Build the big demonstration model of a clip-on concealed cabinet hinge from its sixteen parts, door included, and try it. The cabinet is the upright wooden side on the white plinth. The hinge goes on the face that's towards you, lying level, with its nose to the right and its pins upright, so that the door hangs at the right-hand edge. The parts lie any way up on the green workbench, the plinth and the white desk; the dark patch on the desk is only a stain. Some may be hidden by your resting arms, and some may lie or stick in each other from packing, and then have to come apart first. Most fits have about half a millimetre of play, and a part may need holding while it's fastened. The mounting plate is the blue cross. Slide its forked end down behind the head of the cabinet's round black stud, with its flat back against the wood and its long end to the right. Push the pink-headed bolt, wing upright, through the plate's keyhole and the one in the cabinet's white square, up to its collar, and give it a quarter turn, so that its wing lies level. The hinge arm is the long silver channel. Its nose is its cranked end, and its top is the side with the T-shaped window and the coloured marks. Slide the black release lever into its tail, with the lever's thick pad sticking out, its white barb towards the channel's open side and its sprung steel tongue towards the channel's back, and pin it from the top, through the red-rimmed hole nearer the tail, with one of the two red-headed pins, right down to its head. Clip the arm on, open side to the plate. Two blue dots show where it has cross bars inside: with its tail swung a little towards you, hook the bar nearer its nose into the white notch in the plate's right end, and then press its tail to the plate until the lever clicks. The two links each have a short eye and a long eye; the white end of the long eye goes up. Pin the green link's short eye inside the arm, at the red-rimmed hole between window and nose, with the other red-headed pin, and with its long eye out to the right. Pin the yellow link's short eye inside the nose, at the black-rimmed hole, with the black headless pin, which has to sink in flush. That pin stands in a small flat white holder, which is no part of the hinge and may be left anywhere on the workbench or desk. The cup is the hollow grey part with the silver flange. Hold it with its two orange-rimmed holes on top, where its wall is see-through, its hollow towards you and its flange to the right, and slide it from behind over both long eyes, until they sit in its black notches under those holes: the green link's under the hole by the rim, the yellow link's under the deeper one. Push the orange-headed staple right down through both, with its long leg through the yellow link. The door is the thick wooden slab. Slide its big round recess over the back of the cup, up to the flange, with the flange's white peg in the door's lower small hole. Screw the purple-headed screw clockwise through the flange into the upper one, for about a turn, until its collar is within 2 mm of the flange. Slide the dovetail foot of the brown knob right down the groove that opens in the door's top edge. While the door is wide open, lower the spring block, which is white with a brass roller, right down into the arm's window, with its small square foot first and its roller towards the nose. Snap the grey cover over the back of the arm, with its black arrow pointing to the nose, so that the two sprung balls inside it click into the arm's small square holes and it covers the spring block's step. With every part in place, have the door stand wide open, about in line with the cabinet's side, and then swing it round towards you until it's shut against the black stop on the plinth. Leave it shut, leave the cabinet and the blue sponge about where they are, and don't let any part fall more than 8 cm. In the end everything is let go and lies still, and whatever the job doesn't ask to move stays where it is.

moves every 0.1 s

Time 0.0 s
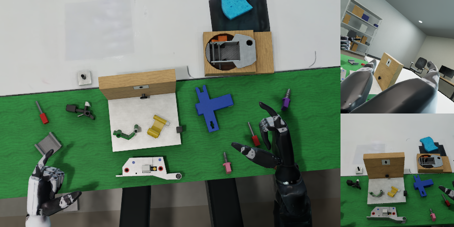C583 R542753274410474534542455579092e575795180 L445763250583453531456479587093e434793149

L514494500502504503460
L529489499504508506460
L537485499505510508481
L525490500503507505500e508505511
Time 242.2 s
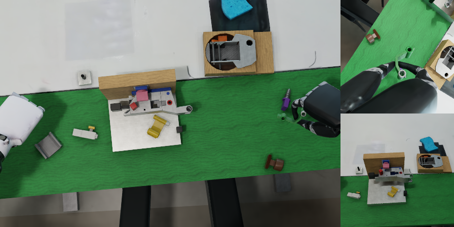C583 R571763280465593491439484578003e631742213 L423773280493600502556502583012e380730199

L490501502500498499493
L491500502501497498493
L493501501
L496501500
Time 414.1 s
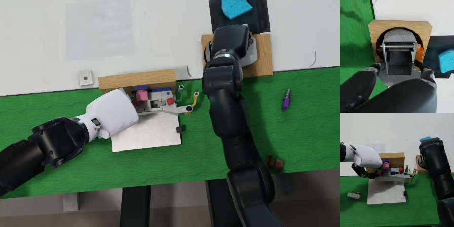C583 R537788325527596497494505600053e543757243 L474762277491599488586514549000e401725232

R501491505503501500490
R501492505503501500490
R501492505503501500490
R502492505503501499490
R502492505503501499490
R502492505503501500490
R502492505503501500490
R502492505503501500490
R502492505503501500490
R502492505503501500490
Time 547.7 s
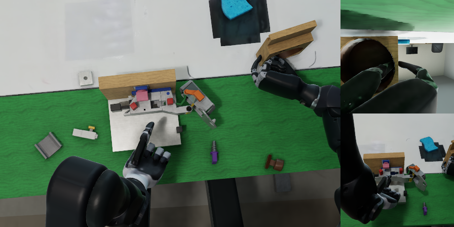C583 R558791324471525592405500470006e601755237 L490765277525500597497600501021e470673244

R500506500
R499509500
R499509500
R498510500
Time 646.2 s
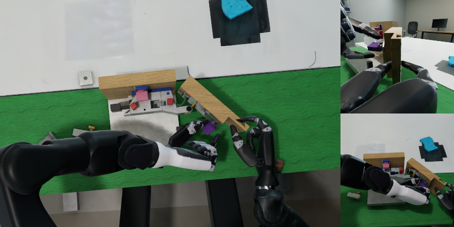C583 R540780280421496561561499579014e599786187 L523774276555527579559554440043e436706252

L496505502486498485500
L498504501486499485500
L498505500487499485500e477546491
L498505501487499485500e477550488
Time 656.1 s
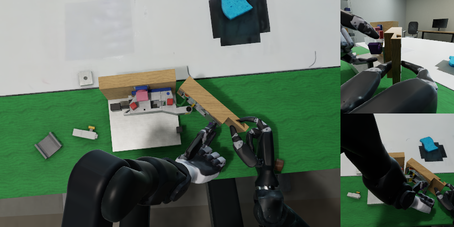C583 R539780280420496560561499580014e599786187 L525775275547516587519594472040e475682247

R502500501 L495500504487497485500
R503500502 L496501503487498485500
R503500502 L498501502487498485500
R502500501 L497501503487498485500e454526508
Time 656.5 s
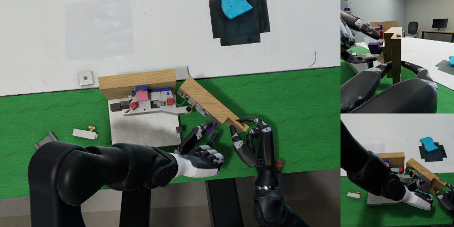C583 R539780280420496560561499580014e599786187 L524775275550522584536583457040e459688251

R503501501 L497501503487499486500e453530507
R503501501 L496501504486498485500
R503501501 L497501504487498485500
R502501501 L497501503487498485500e463537500
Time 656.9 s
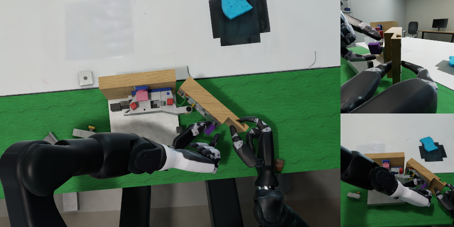C583 R539780280420496560561499580014e599786187 L524774275555527579551565443040e444698253

R502501502 L497502502487498485500e462542499
R502501502 L496503503487498485500
R502501501 L496504503487498485500
R502501501 L498503503487498485500e476542494
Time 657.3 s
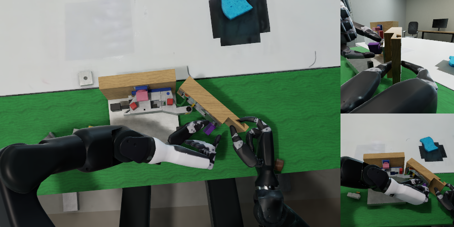C583 R539780280420496560561499580014e599787187 L524774276560529575561544434040e434712252

R502501501 L498503502487499486500e476546492
R502500501 L497504502486498485500
R502500501 L496505503486498485500
R502500502 L498504502491499491500
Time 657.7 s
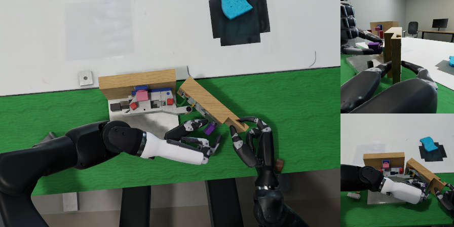C583 R539780280420496560561499580014e599787187 L524775276565530570568520429040e428725250

R502500501 L499503502497499497500e495515495
R502500501 Le496508497
R503500501 L500498501
R502500501
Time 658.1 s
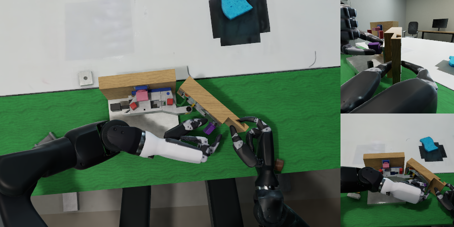C583 R539780280420496560561499580014e599787187 L524775276565529570569517429040e427729249

R502500501
R502500501
R503500502
R503500502
R502500501
R502501501
R502500501
R502501501
R502500501
R502500501
R502500501
R502500501
R502500501
R502500501
R502500501
hold
L500500499500499501483
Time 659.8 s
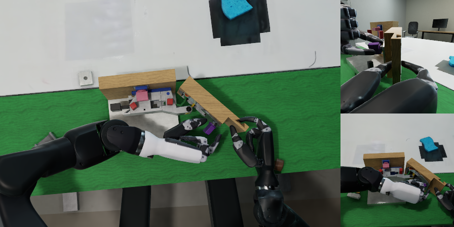C583 R539780280420496560561499580014e599787187 L524775276565530570569518429039e427729249

L500501498501499502483
L501500498502500502484
L501500497502500502493e494512495
L501500499501500501487e493516494
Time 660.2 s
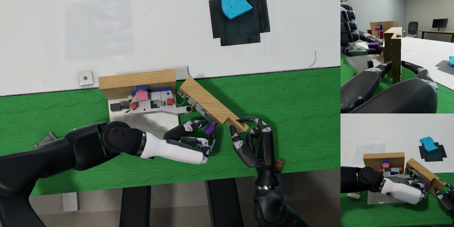C583 R539780280420496560561499580014e599787187 L523776276563530571568523430018e426729248

L502498500499499499490
L501500499499500499488
L501500499500500500493e498506498
L501500499500500500495e498506498
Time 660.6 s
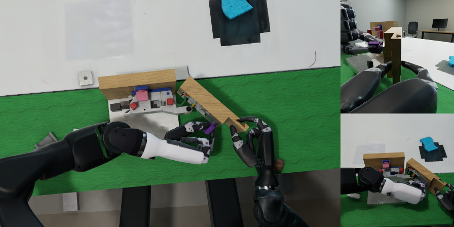C583 R540780280421496561561499580014e599787187 L524775276563530571568522430010e425732247

L500500499499499500495
L500500500499500500495
hold
hold
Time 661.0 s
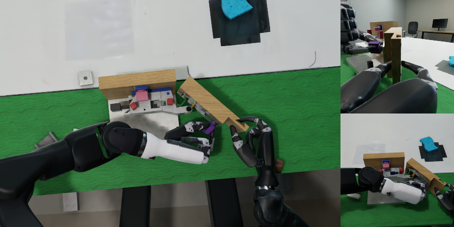C583 R539780280420496560561499580014e599787187 L524775276563530571568522430010e425733247

hold
hold
L502500501
L504500503
L503500503505500505495e501501500
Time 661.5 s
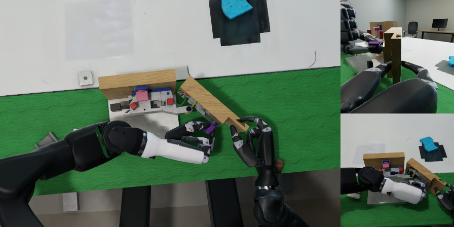C583 R540780280421496561561499579014e599786187 L524775276564530571567523430010e425733247

L501500503510499511495e501493502
L500499502512499513495
L500499501513500514495
L500499501513500514495
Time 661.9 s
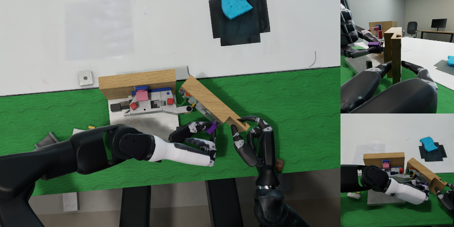C583 R540780280421496561561499579014e599786187 L525776277558529576562544435010e426728248

L501498501513500514495
L501498501513500515495
L500498501514501515495
L500498501514501515495
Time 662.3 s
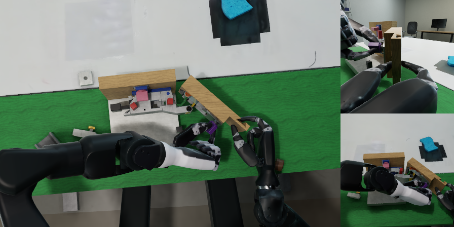C583 R540780280421496561561499579014e599786187 L525776277553527581552565444010e431719251

L501498500513500514495
L501498501514500514495e529462508
L501498501514501515495e534458507
L500497502514502516495
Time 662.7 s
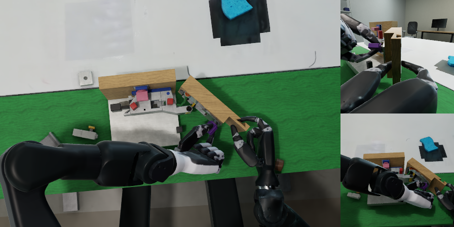C583 R540780280421496561561499579014e599787187 L525776277548522585538582457010e441708254

L500497501514501516495
L501497501514501514495e541467501
L502498501513501514495e551460497
L501497502514502516495
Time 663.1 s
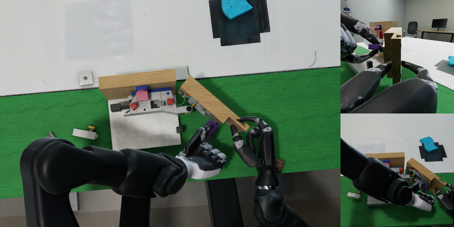C583 R540780280421496561561499579014e599787187 L525776277544517588522593471010e456697253

L501497502515502517495
L501497501515501516495e562469485
L500497502515502516495
L501497501514502516495
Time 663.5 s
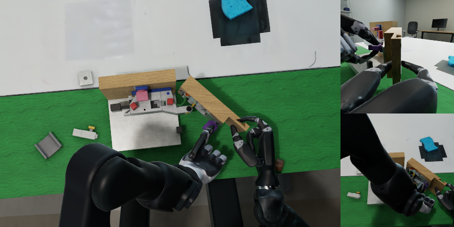C583 R540780280421496561561499579014e599787187 L525776277541510591503599487010e477687248

L502498501514502516495e562485474
L501497501515502516495e563489470
L501497502515502516495
L501498501509502510495
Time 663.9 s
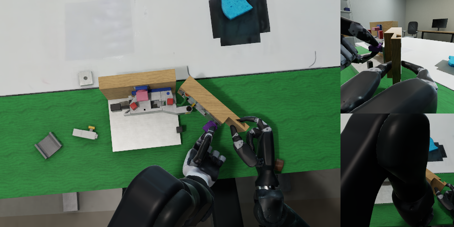C583 R540780280421496561561499579014e599787187 L525776277540503592484599504010e496684240

L502498501504502504495e517499489
L502498501e507498495
L500498501
L500498501
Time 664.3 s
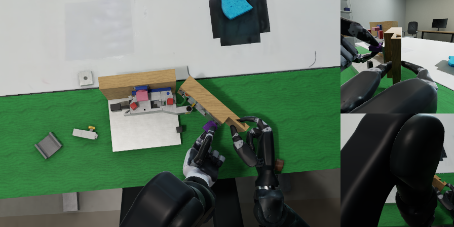C583 R540780280421496561561499579014e599787187 L525776277541502591482598505010e500684238

L500498501
L500498501
L501498501
L501498501
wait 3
L500499501500500500540
L501499501500500500540
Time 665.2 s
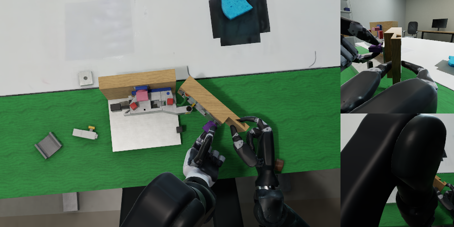C583 R540780280421496561561499579014e599787187 L525776277541502591482598506026e500684237

L501500500500500500530
L500501499500500500511
L500502499499500500506
L499502499
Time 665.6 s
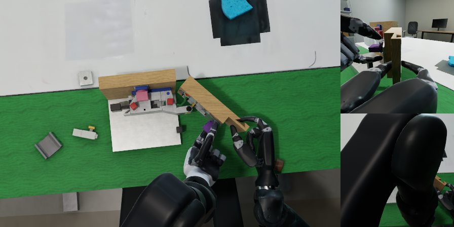C583 R540780280421496561561499579014e599787187 L525775277541501591482598507043e500684237

L499502499
L500502499
L498501496501500500500
L496500494502501499500
L496502494
L495504496494500495500e499495498
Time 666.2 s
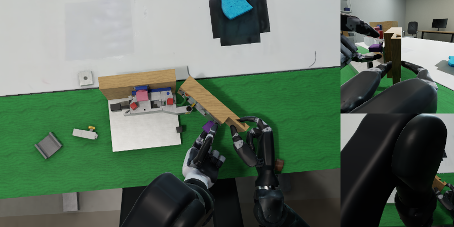C583 R540780280421496561561499579014e599787187 L525775276542499591486599508043e499683238

L497503498489500489500e486492505
L496500500488500488500
L494500502488499487500
L494502501486499486500
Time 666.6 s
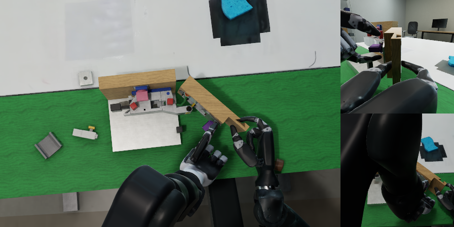C583 R540780280421496561561499579014e599787187 L525774276544504590503600494043e491681241

L494504499485498486500
L494503500486498486500
L496503501486499486500e445513521
L496503501486499486500e442517520
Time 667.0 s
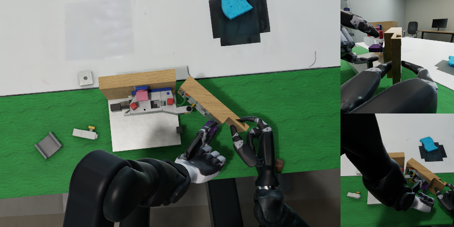C583 R540780280421496561561499579014e599787187 L525774276545513588520595476043e475682247

L495503502486497484500
L496504501486498485500
L496504500486499485500
L496504501486499485500e454526508
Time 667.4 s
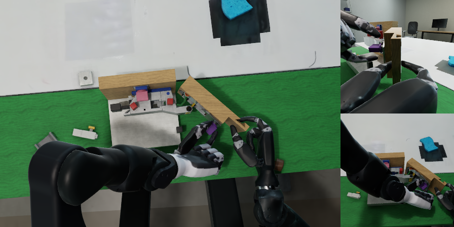C583 R540780280421496561561499579014e599787187 L524774276548519586538583460043e459688251

L496504501486499486500e453531507
L496504502486499485500
L497504501486499485500
L496505501487499485500
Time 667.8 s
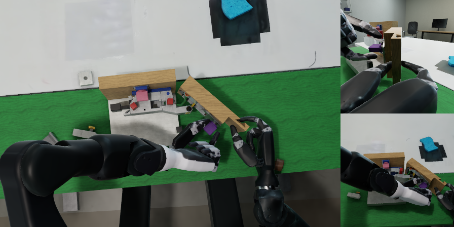C583 R540780280421496561561499579014e599787187 L524774277552524582553566447043e444698253

L497505500487499485500e462542499
L496506500486499486500e461547496
L495506501485498485500
L495506501485498485500
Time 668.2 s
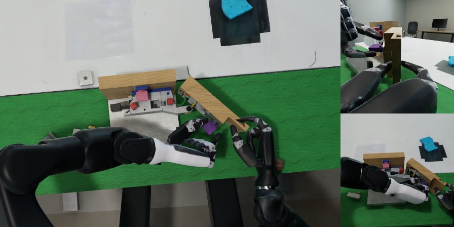C583 R540780280421496561561499579014e599787187 L524774277557527577564544437043e433712252

L497506500486499486500
L497506500487500486500e479547490
L498506500487500486500e479551487
L496507500491498490500
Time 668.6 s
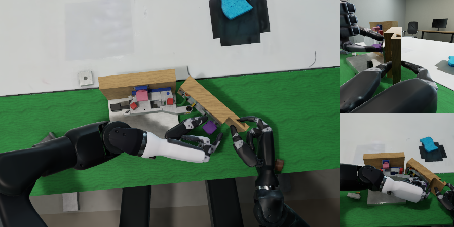C583 R540780280421496561561499579014e599787187 L524774277562528573570522432043e427725249

L496508499495498496500
L499504497
hold
hold
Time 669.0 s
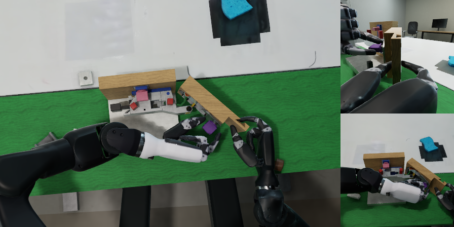C583 R540780280421496561561499579014e599787187 L523775277562529573571519432043e426728248

hold
L500501498
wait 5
L500501499499500499495
L500502498498500498495
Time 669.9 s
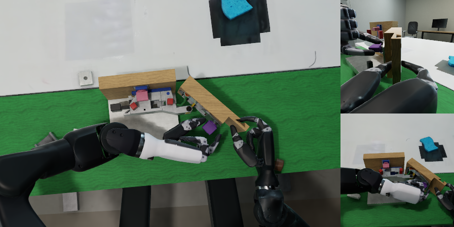C583 R540780280421496561561499579014e599787187 L523775276563529572571517431043e426729248

L500503498498500498491
L501504498498500497492e494523492
L502502500498500498485e493525491
L501503501498499499488
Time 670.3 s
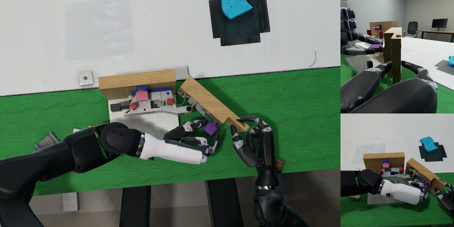C583 R540780280421496561561499579014e599787187 L524776276564530571571513431027e425735246

L499502502500499500473
L500502501501500500478
L500501501500500500480
L499502501500500500480
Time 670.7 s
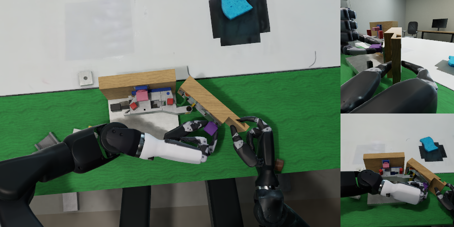C583 R540780280421496561561499579014e599787187 L524776276564529571571513431025e424736246

L499502501500499501480
hold
hold
hold
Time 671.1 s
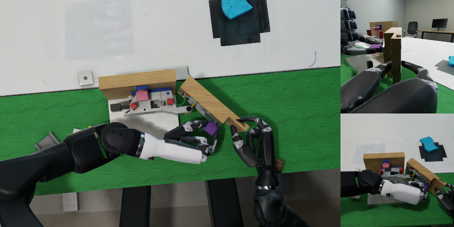C583 R540780280421496561561499579014e599787187 L524776276564529571571513431025e424736246

hold
hold
L502500503
L504500505
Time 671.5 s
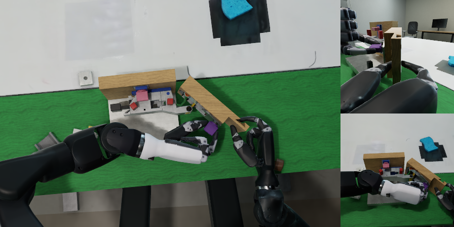C583 R540780280421496561561499579014e599786187 L524776276564529571571513431025e424736246

L503501504e501513496
L501501504506500506490e498506498
L499501503510499510490
R498500499 L500500502512499514490
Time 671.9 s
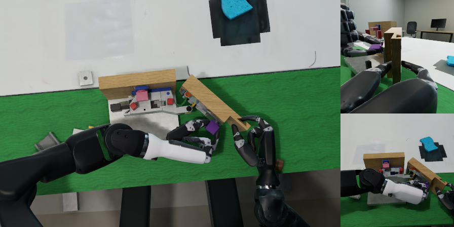C583 R540780281421496562562499579014e599786187 L525776277561529574569525433025e425736246

R498500499 L500499502513500515490
R498500499 L500499502514500516490
R498500499 L500499502514500515490
R498500499 L500499502513500515490
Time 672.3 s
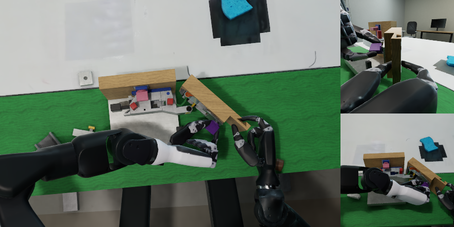C583 R540780281421496562562499579014e599786187 L525776277555527579562550439025e427727249

R498500499 L500499502513500515490
L501499502514500516490
L501499501514501516490
L501499502514501516490
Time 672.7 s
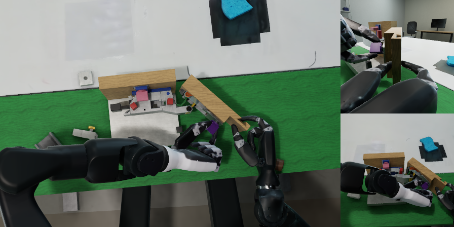C583 R540780281421496561561499579014e599786187 L525776277550524583550571450025e433718252

L501499502514500515490e530462509
L501499502514500515490e535460508
L501498503515501517490
L502498503515501517490
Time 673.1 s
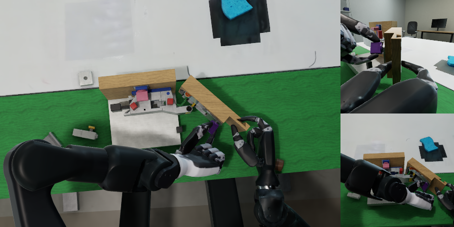C583 R540780280421496561561499579014e599786187 L525776277545518587534587464025e445706254

L502498502514501516490
L501498502515502517490
L501498502515502517490e565459490
L502499502515502517490
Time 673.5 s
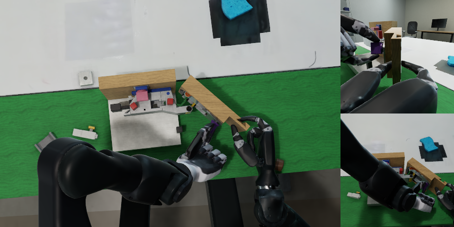C583 R540780280421496561561499579014e599786187 L525776277542511590516597480025e465693252

L502499502515502517490
L503498501515502517490e567479477
L502499501515502517490e568484472
L503499501515502517490
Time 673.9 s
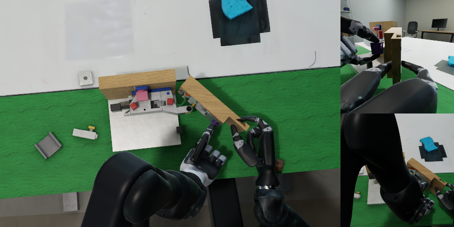C583 R540780280421496561561499579014e599786187 L525776277540504592495600498025e487686245

L503499501514502517490
L503499501509502510490e540499477
L503499501504502504490e520499488
L503500500
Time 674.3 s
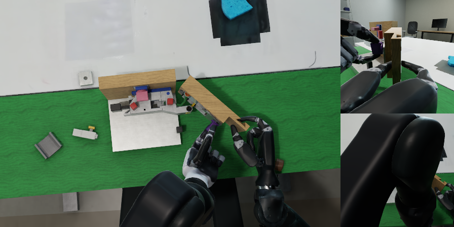C583 R540780280421496561561499579014e599786187 L525776277541499591483598508025e500685238

L502500501
L502500501
L502500501
L502500501
L502500501
L500499499
L499499497
L497499495e512496490
L496498494e514495488
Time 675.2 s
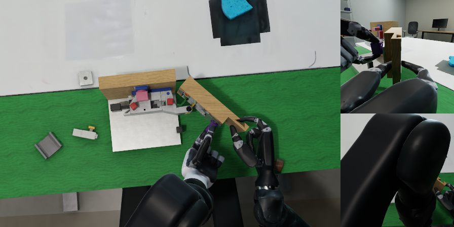C583 R539780280420496560561499580014e599786187 L524776276541499591485598508025e502685237

R502500501 L497498496
R502500501 L497499496
R502501501 L498500497
R501501501 L498500497
R501501501 L498500497
R501501501 L498500497
R502501501 L499500497
R502501501 L499500497
R501501501 L498500497
R501501501 L498500497
R501501501 L498500497
L498500497
L498500497
L499501498
L499503499
L499503499
L499502499
L499502499
L499502499
L498501499
L498501499
L499501499
L499502499
L499502499
L498501499
L498501499
L499501499
L499501499
L499501499
L498502499
L499502499
L499501499
L498501499
L498501499
L499501499
L499501499
L499501499
L499502499
L499502499
L499501499
L498501499500500501527
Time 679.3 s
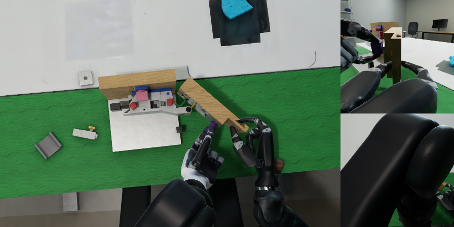C583 R539780280420495560560499580014e599787187 L524776276542498591484598509025e504684235

L499501499500500501527
L499501499500500501519
L499501499499500500506
hold
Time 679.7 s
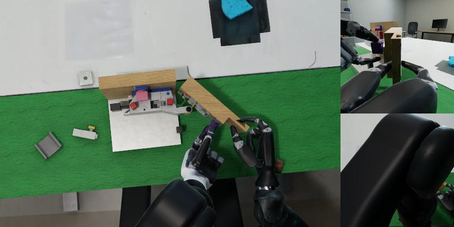C583 R540780280421496561561499579014e599787187 L524776276542498591484598509040e504684235

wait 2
L501499501498499501500
L503496503497499502500
L504495504494500495500
L504495503490500488500
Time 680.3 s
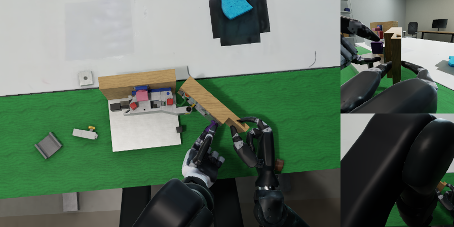C583 R540780280421496561561499579014e599787187 L525776276542504591486599502040e501682236

L499497503488499485500
L497499502487498485500
L496500501487498485500
L497500502487499485500
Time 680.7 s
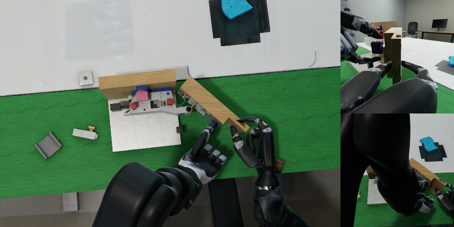C583 R540780280421496561561499579014e599787187 L525775277544511589505599485040e487680242

L497501502487498485500e447509522
L497500503487498485500e444513521
L497501503487498484500
L496501503487498484500
